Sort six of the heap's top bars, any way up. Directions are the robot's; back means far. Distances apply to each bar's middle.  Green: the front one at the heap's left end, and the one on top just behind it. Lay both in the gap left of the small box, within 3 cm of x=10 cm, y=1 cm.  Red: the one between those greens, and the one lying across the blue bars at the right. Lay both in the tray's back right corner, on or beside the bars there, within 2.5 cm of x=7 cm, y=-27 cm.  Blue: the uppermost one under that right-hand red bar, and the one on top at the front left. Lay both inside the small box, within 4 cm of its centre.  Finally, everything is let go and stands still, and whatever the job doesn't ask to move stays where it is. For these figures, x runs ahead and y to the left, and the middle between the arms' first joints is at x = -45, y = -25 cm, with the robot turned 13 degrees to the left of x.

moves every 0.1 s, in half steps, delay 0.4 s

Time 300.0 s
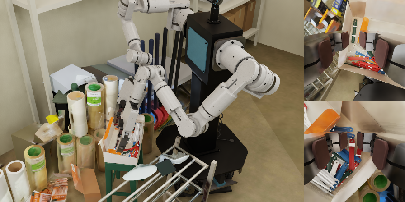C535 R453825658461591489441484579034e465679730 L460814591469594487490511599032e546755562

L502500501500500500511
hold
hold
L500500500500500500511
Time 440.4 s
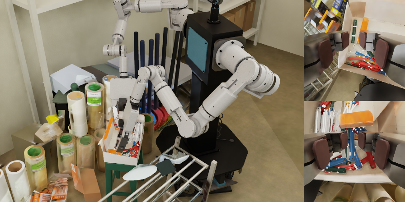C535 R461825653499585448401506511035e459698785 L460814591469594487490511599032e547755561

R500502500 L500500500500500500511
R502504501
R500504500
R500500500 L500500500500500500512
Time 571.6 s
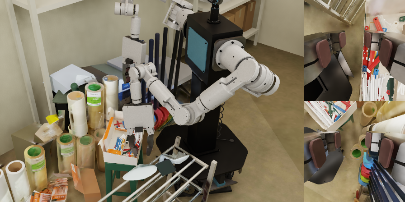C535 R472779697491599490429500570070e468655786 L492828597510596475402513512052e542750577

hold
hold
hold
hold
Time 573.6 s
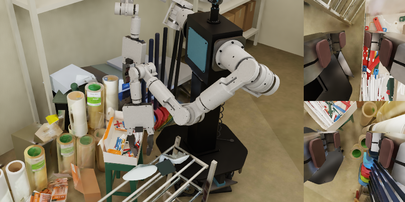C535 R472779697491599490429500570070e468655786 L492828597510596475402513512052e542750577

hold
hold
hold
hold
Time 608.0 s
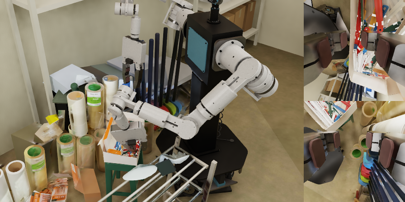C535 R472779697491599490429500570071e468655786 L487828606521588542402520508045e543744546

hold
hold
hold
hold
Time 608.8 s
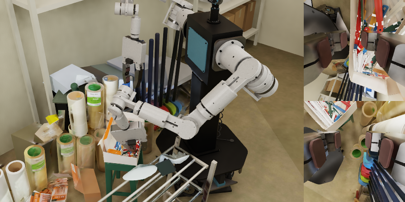C535 R472779697491599490429500570070e468655786 L487828606521588542402520508045e543744546

hold
hold
hold
hold
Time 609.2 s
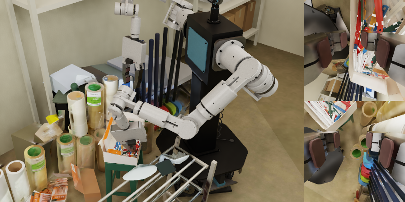C535 R472779697491599490429500570071e468655786 L487828606521588542402520508045e543744546

hold
hold
hold
hold
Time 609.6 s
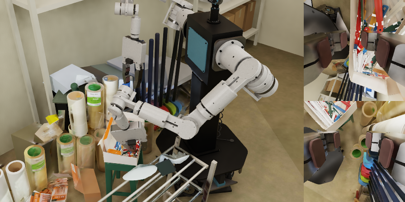C535 R472779697491599490429500570070e468655786 L487828606521588542402520508045e543744546

hold
hold
hold
hold
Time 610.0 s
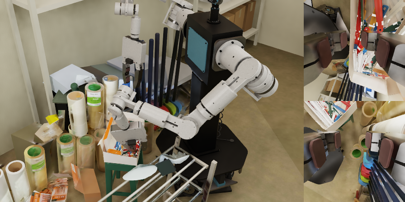C535 R472779697491599490429500570070e468655786 L487828606521588542402520508045e543744546

hold
hold
hold
hold
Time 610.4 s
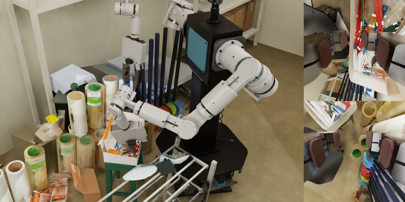C535 R472779697491599490429500570071e468655786 L487828606521588542402520508045e543744546

hold
hold
L498502499
L496504499
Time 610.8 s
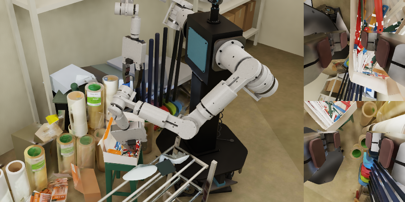C535 R472779697491599490429500570070e468655786 L487828606521588542402520508045e543744546

L496504499
L496502499
L496502499
L496502499
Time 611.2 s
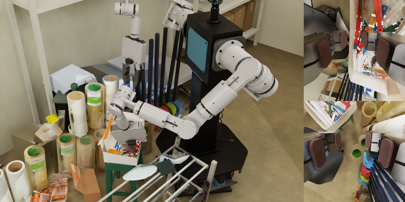C535 R472779697491599490429500570070e468655786 L486828606521588542402520508045e543744547

hold
L496500499
L494500498
L494500498
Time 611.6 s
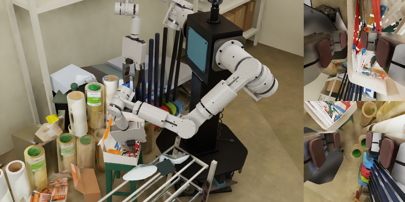C535 R472779697491599490429500570071e468655786 L486828606521588542402520508045e542743547

L494500498e496488492
Le497490490
L499500496
hold
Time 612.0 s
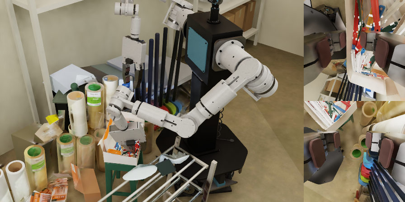C535 R472779697491599490429500570070e468655786 L485828606521588542402520508045e542742547

hold
L500500500
hold
hold
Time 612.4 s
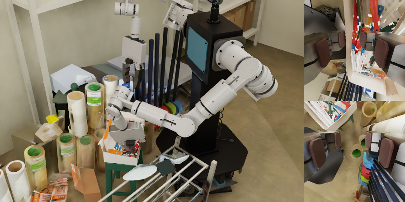C535 R472779697491599490429500570070e468655786 L485828606522588542402520509045e541741546

hold
hold
hold
hold
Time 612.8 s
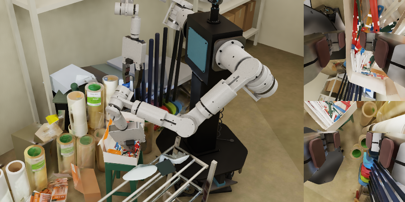C535 R472779697491599490429500570071e468655786 L485828606521588542402520508045e541741546

hold
hold
hold
hold
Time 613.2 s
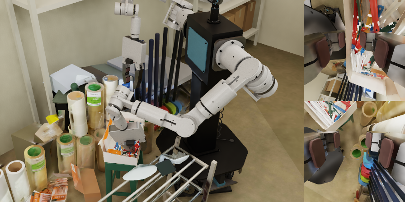C535 R472779697491599490429500570070e468655786 L485828606521588542402520508045e541741546

hold
hold
hold
hold
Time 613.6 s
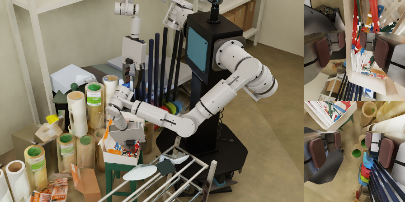C535 R472779697491599490429500570070e468655786 L485828606521588542402520508045e541741546

hold
hold
hold
hold
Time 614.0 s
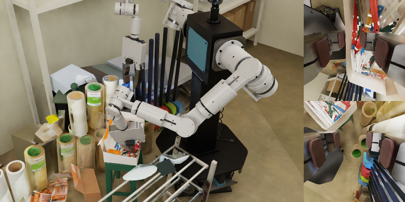C535 R472779697491599490429500570071e468655786 L485828606521588542402520508045e541741546

hold
hold
hold
hold
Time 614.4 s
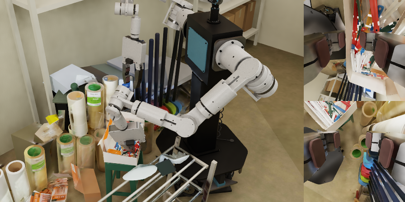C535 R472779697491599490429500570070e468655786 L485828606521588542402520508045e541741546

hold
hold
hold
hold
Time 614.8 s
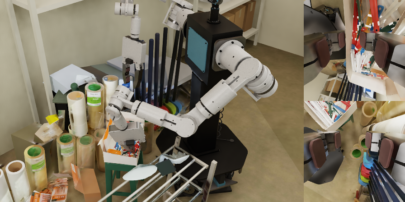C535 R472779697491599490429500570070e468655786 L485828606521588542402520508045e541741546

hold
hold
hold
hold
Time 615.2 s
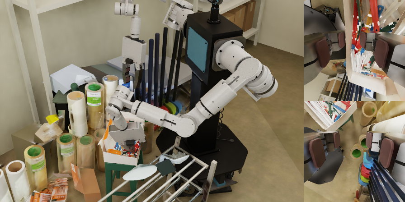C535 R472779697491599490429500570071e468655786 L485828606521588542402520508045e541741546

hold
hold
hold
hold
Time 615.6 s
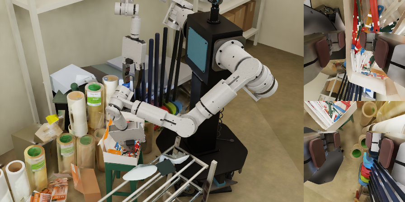C535 R472779697491599490429500570070e468655786 L485828606521588542402520508045e541741546

hold
hold
hold
hold
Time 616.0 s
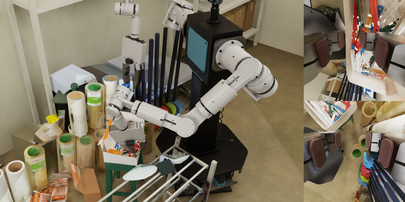C535 R472779697491599490429500570070e468655786 L485828606521588542402520508045e541741546

hold
hold
hold
hold
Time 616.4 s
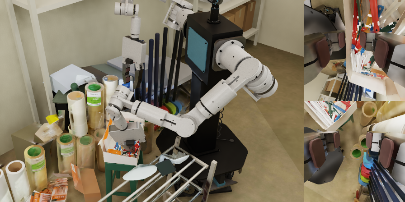C535 R472779697491599490429500570071e468655786 L485828606521588542402520508045e541741546

hold
hold
hold
hold
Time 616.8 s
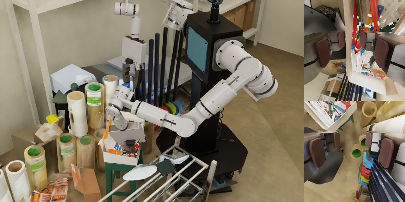C535 R472779697491599490429500570070e468655786 L485828606521588542402520508045e541741546

hold
hold
hold
L499500502
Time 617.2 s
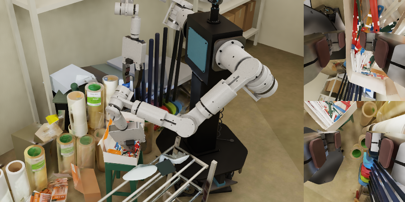C535 R472779697491599490429500570070e468655786 L485828606521588542402520508045e541741546

L501500504
L500500506
L500498511
L502498511
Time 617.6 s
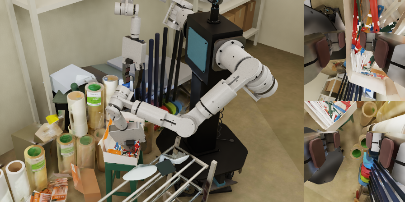C535 R472779697491599490429500570071e468655786 L485828606521588542402520508045e541741546

L502498511
L505496515
L507494515
L505496510
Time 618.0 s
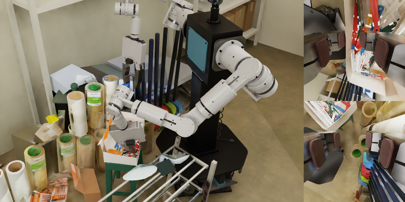C535 R472779697491599490429500570070e468655786 L485828607521589541402520507045e541741547

hold
Le498494493
Le498494493
hold
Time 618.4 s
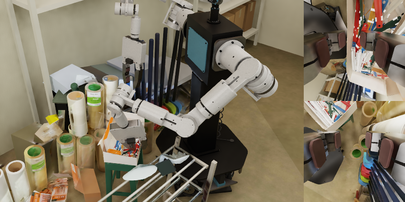C535 R472779697491599490429500570070e468655786 L486828609521589541402520507045e541742547

hold
hold
hold
hold
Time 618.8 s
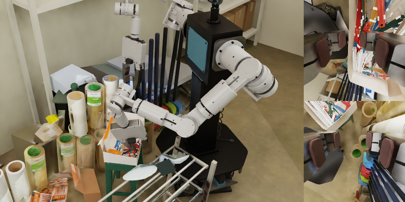C535 R472779697491599490429500570071e468655786 L487828609522589541402521507045e541742547

hold
hold
hold
hold
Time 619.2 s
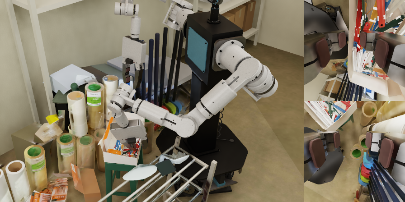C535 R472779697491599490429500570070e468655786 L487828609522589541402521507045e541742547

hold
hold
hold
hold
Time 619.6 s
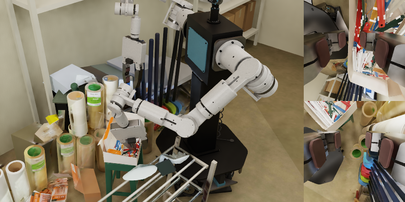C535 R472779697491599490429500570070e468655786 L487828609522589541402521507045e541742547

hold
hold
hold
hold
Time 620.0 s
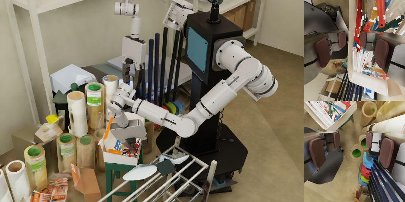C535 R472779697491599490429500570071e468655786 L487828609522589541402521507045e541742547

hold
hold
hold
hold
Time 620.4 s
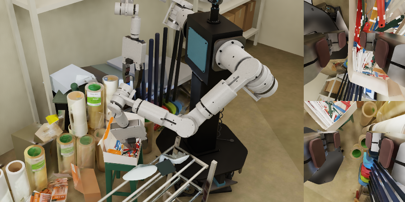C535 R472779697491599490429500570070e468655786 L487828609522589541402521507045e541742547

hold
hold
hold
hold
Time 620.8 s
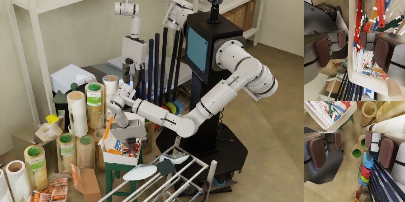C535 R472779697491599490429500570070e468655786 L487828609522589541402521507045e541742547

hold
hold
hold
hold
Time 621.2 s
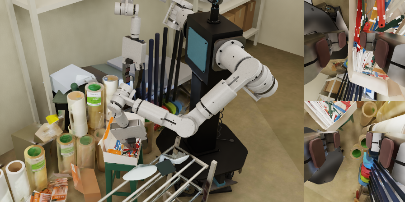C535 R472779697491599490429500570071e468655786 L487828609522589541402521507045e541742547

hold
hold
hold
hold
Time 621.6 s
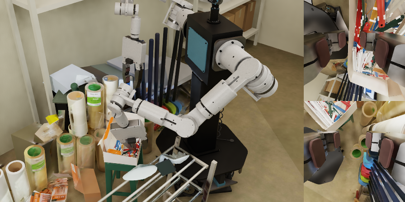C535 R472779697491599490429500570070e468655786 L487828609522589541402521507045e541742547

hold
hold
hold
hold
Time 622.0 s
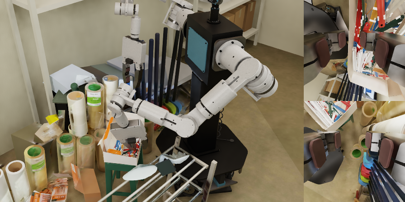C535 R472779697491599490429500570070e468655786 L487828609522589541402521507045e541742547

hold
hold
hold
hold
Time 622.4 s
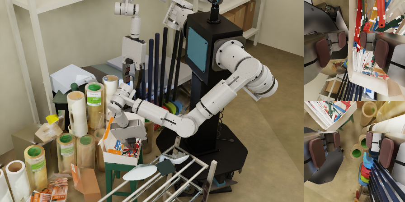C535 R472779697491599490429500570071e468655786 L487828609522589541402521507045e541742547

hold
hold
hold
hold
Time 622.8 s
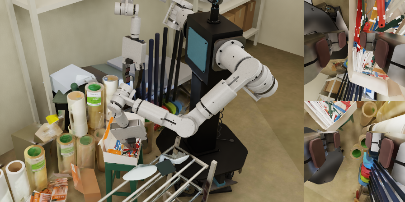C535 R472779697491599490429500570070e468655786 L487828609522589541402521507045e541742547

hold
hold
hold
hold
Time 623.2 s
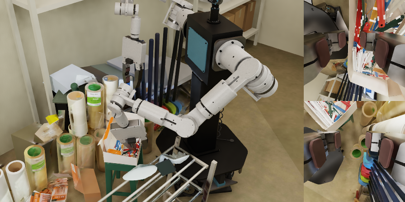C535 R472779697491599490429500570070e468655786 L487828609522589541402521507045e541742547

L503500499
L504500499
L504500499
L504500499
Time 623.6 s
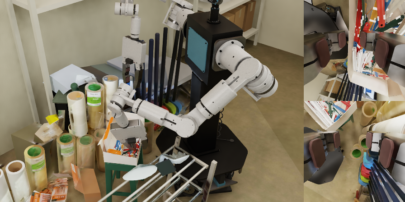C535 R472779697491599490429500570071e468655786 L487828609522589541402521507045e541742547

L504500499
L505500498
L505500498
L504502499
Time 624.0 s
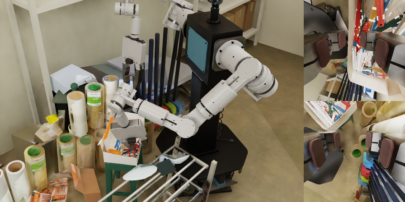C535 R472779697491599490429500570070e468655786 L486827609521589541402520507045e542742546

L504500499
L503500497
L503500497
L503500497
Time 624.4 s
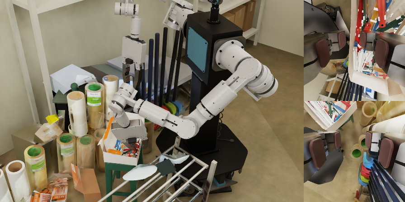C535 R472779697491599490429500570070e468655786 L487827609521589541402520507045e543743546

L503500497
L503500497
L503500497
L502500494
